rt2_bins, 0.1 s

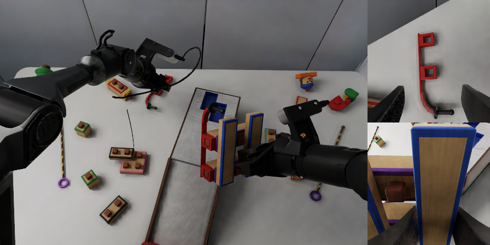R 226 -123 204, 51 52 -69, 44 -84 -31, 31. L 521 107 95, 52 -20 -83, -44 -90 -6, 60. Camera -35 5 665, 58 1 -81, 1 -100 0

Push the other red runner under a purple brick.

0 128 128 128 128 128 128 206 129 127 123 129 128 128 94
